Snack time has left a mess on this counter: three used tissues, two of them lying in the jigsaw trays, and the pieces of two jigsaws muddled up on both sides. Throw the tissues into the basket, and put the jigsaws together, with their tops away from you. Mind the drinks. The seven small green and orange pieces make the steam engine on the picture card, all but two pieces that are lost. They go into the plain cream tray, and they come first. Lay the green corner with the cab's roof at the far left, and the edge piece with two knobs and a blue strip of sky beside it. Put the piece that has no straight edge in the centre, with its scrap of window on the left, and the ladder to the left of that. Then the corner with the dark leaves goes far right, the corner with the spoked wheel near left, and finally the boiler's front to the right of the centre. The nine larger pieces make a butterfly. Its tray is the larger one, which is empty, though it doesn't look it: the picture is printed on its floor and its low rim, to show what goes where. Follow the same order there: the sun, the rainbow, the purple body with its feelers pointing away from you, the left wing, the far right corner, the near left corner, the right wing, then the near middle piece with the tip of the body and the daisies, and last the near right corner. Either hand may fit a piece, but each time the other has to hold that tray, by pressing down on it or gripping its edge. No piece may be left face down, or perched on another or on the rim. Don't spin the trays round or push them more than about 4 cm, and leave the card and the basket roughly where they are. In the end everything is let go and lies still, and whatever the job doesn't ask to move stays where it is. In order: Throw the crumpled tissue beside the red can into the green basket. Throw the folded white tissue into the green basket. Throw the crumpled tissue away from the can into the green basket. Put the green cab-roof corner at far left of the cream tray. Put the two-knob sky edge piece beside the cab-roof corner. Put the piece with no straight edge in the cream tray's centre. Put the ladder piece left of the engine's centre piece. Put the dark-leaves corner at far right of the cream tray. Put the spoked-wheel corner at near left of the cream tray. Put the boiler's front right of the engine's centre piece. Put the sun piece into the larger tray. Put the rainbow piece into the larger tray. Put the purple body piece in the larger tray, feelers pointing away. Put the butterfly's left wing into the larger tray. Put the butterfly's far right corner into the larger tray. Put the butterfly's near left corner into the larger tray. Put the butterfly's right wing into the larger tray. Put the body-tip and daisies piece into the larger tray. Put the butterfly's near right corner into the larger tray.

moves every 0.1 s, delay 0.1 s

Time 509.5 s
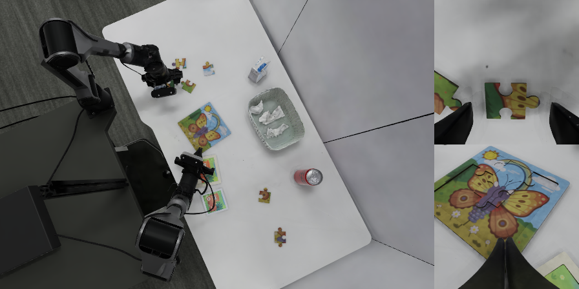C583 R487756273525557578595500470000 L453757338501600501401501488069

R496512491494500502500 L497513499
R497509493495499502500 L495510499
R497507495497499501500 L495508498
R497507495497500501500 L494506498499500503500
R497507495497500502500 L494506498499500503500
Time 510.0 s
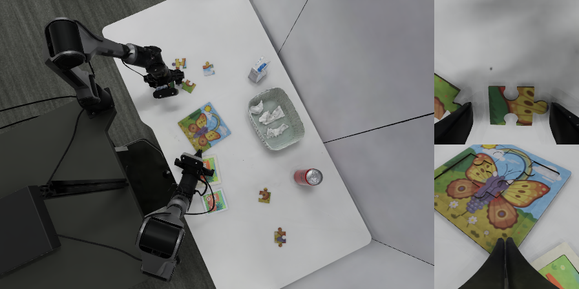C583 R486757272524559577595500470000 L454759338502600502401502488069

R497507495497500502500 L494506498
R497507495496499501500 L494506498
R497506495497500501500 L495505498
R498506495497500501500 L497503499
R498506495497500501500 L498502499
R497505496497499501500 L498502499
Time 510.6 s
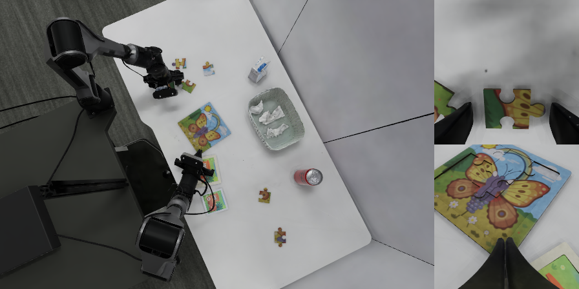C583 R486758272524559577595500470000 L453760338500600501401500488069

R498504497 L498502499
R499503498 L498502500
R499503498 L498502499
R499503498 L498502499
R499503498 L498502499
R499502498 L498502500
R499502499 L498502499
R499502499 L498502499
R499502499 L498502499
L498502500
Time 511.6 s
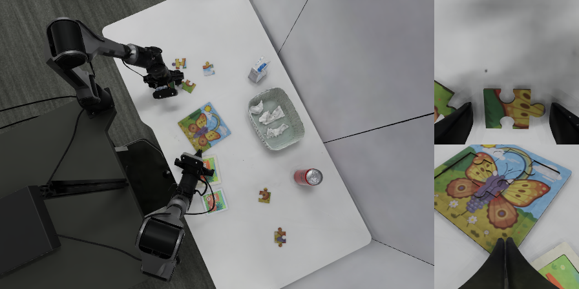C583 R486758272524560576595500470000 L453760338500600501401500488069

L498502500
L498501499
L498501499500500501482
L498501499500500501482
L500501500500500500490
L504500501
L504500501
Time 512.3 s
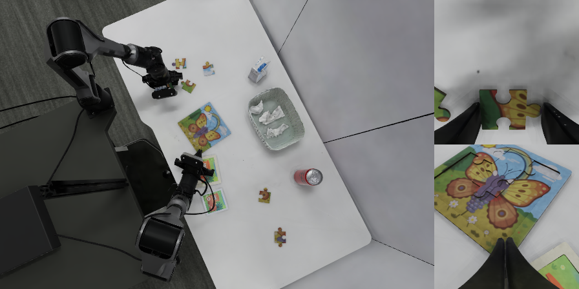C583 R486758272524560576595500470000 L452760338498600501401498488054

L504500501
L504494501
L504487501
L506477499501496494500
L508468497502493489500
L512472490500483491500
L512483484498476496500
L515491478495467500500
L520493476494461500500
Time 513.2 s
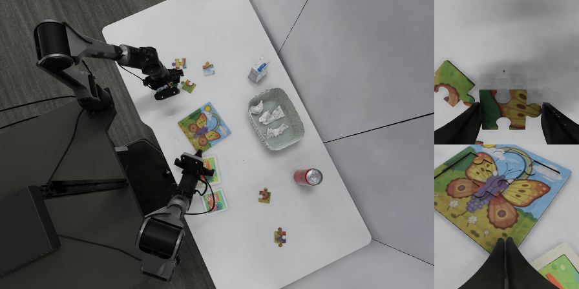C583 R486758272524560576595500470000 L457753334507600502406507466054

L522495475494457501500
L521496475494455502500
L521496474494455502500
L521497474494454502500
L522496474495454502500
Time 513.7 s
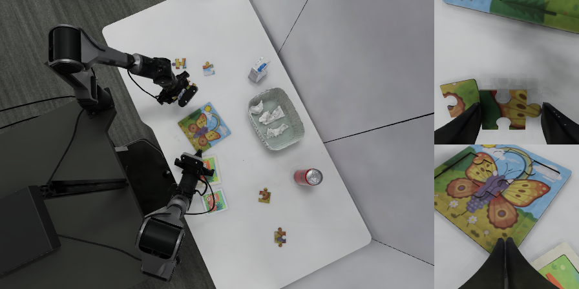C583 R486758272524560576595500470000 L466753324505600498443501418054

L522496474495453502500
L521496474495453502500
L521496474495453502500
L521495474495452502500
L522495474495452501500
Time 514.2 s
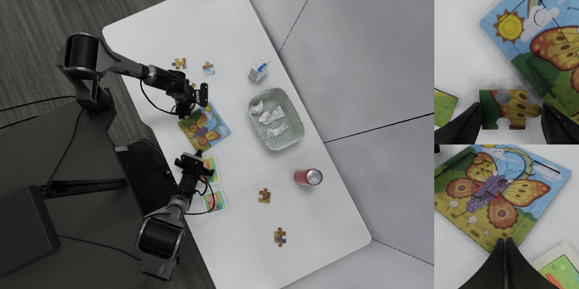C583 R486758272524560576595500470000 L475755313504600495506495400054

L520495476495456501500
L518494478495460501500
L513494484496470501500
L510493488498478501500
L506497490501488502500
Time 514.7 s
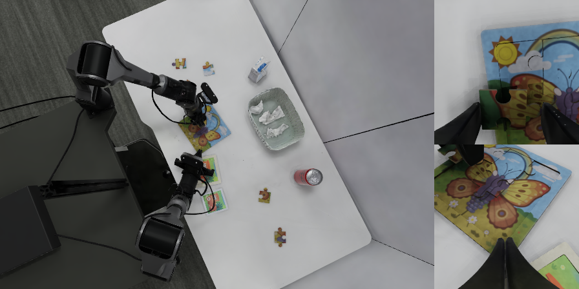C583 R486758272524560576595500470000 L482756306506600493554491416054

L505500491503495504500
L503499494503498503500
L502496498
L501493500
L501492500
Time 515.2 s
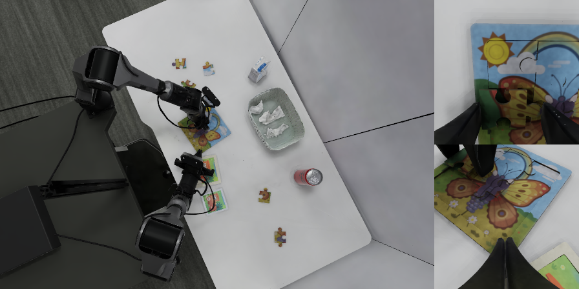C583 R486758272524560576595500470000 L482758303502600495559495419054

L501492500
L501493500
L502494500
L502495500
L501496500
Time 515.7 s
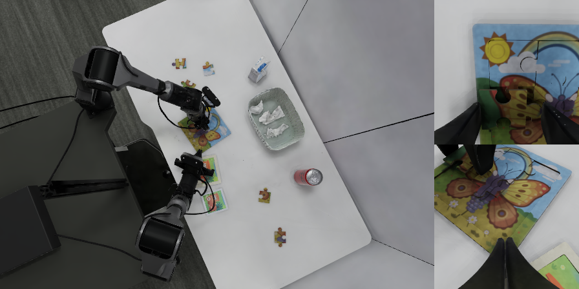C583 R486758272524560576595500470000 L483756303502600496559496419054

L501497500
hold
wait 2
L501503498501501501500
L502506496502501502500
L502508495502501503500
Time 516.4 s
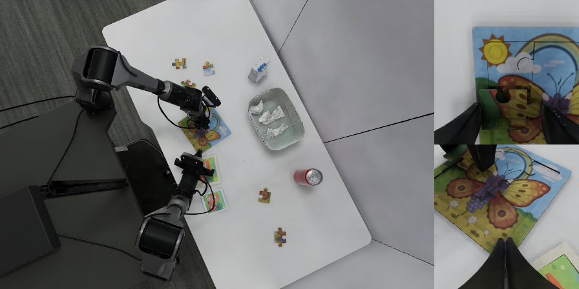C583 R486758272524560576595500470000 L483755303503600497558496419054

L500511496503501504500
L498510498502501503500
L498508499
L499506500
L499506501
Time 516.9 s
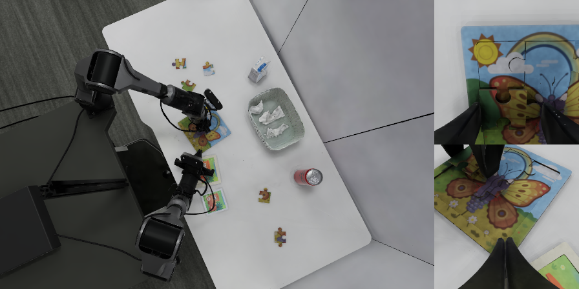C583 R486758272524560576595500470000 L484757301501600499557498418054

L499506501
L499506500
L499504500
L500502500
hold
hold
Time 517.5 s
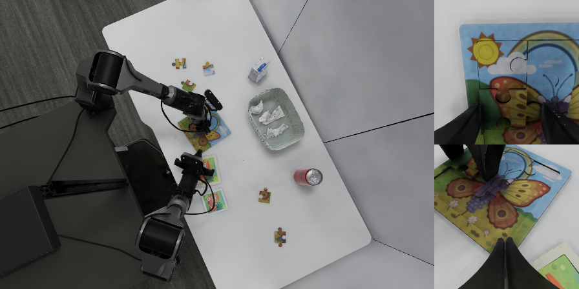C583 R486758272524560576595500470000 L484758301500600499557499418054

L500500500500500500508
L500500500500500500508
L500500500500499500505
hold
hold
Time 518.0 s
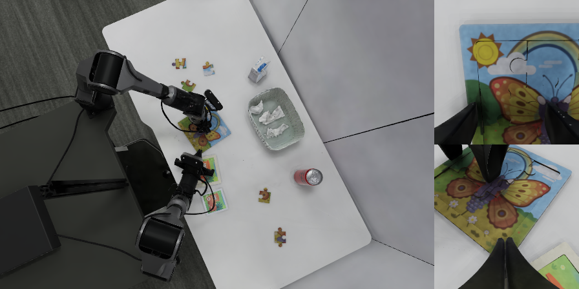C583 R486758272524560576595500470000 L484758301500600499558499418060

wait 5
L499495500
L500489500
L500483504500504499495
L502478507500508497495
L504482518500520498500
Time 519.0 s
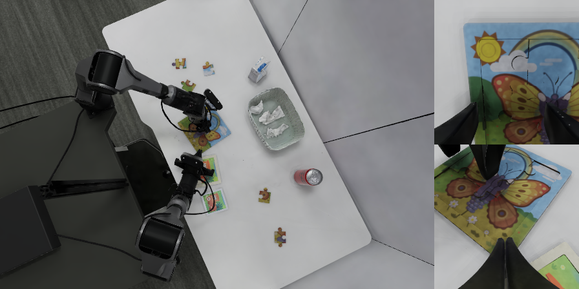C583 R486758272524560576595500470000 L483755302500600499556500417057

L505488527500529499500
L506493538501538500500
L507495542501544501500
L507495544500548501500
L507496544500549501500
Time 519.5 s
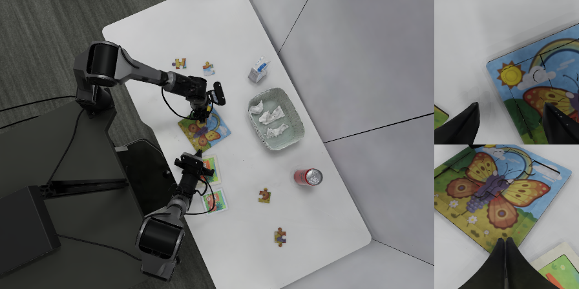C583 R486758272524560576595500470000 L486752316499600500507500400057

L506498544500550501500
L505500543500549502500
L505500543500550501500
L505500543499550501500
L505500543499550501500
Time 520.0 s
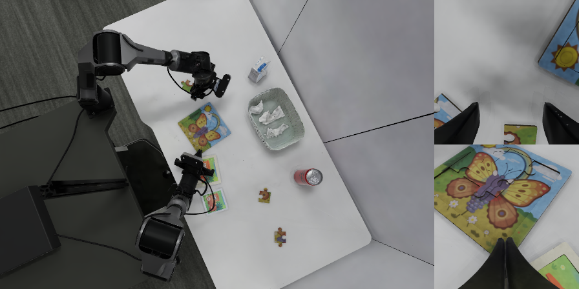C583 R486758272524560576595500470000 L489752336498600501441500419057

L505500543499550501500
L505500538500546500500
L504500534500543500500
L502502524499532500500
L501504517499522500500
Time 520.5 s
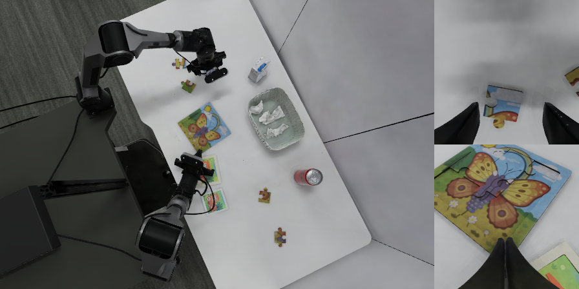C583 R486758272524560576595500470000 L492752352499600502405500469057

L500505508499512500500
L500506502498505500500
L500504500
hold
hold
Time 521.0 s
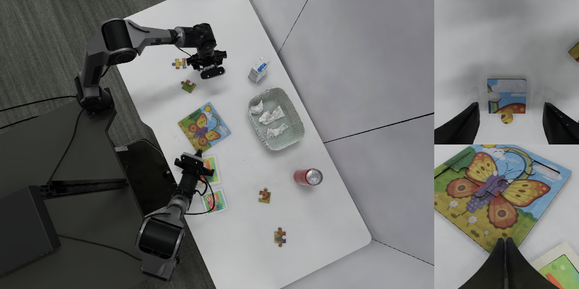C583 R486758272524560576595500470000 L492754354498600501402499478057

hold
hold
hold
hold
hold
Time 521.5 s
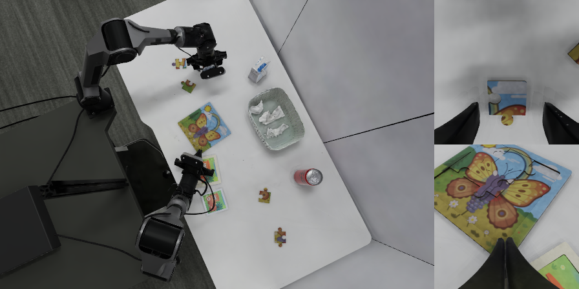C583 R486758272524560576595500470000 L492754354499600500402499479057

hold
hold
L502506500
L505513500
L505515500
L504513501
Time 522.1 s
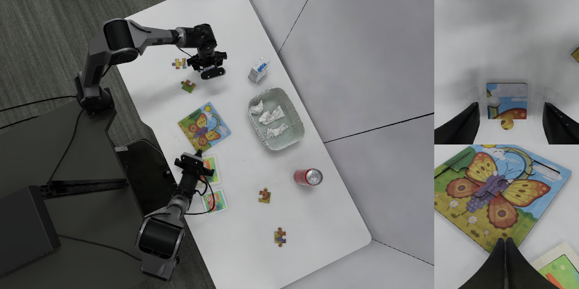C583 R486758272524560576595500470000 L492758354497600500402497478057

L504509501
L503506500
L502504500
L501502500
hold
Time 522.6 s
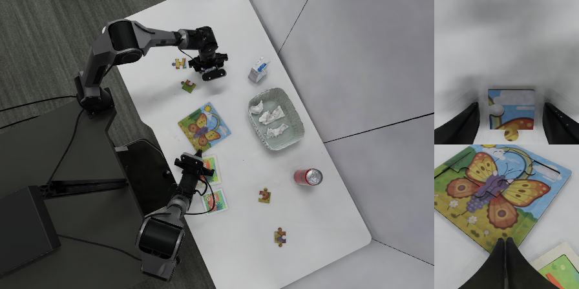C583 R486758272524560576595500470000 L493760354498600500402498478057

hold
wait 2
L500501499500500500480
L500501500501500500480
L500501500501500500490
hold
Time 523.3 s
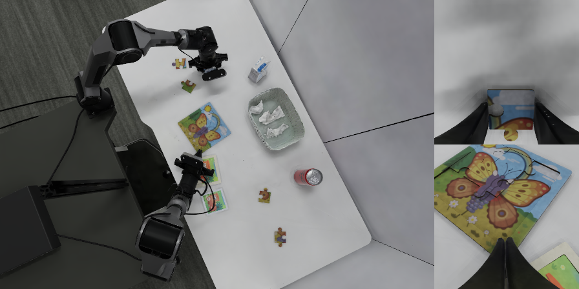C583 R486758272524560576595500470000 L493760354498600500402499478040

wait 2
L500494500
L500488500
L500479496500496498500
L501470493501493496500
L504473482500483496500
L504481472498476498500
L504489463497467500500
